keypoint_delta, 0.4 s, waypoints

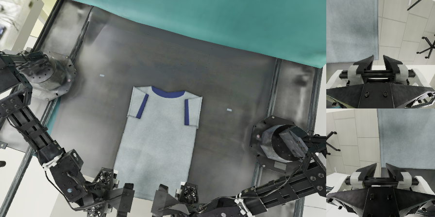R 46 730 -168, -30 95 -10, 25 18 95, 31. L -162 734 -133, 22 95 -21, -19 -17 -97, 31. Camera 804, 1 97 23, 100 -1 0

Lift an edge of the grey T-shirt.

R499511493504501493500502503 L500507499498500496500501505
